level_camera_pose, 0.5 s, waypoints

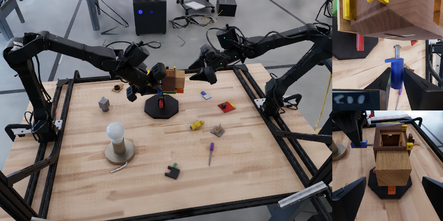R 103 534 788, -87 49 2, 3 1 100, 72. L -30 565 711, 66 71 24, 73 -68 0, 14. Camera 726, 0 69 73, 100 0 0
R526634447413549502503501600072 L492641428566571524573432500014

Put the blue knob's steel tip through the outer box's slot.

R526633447413550502502501600072 L493641429567570525572431500000
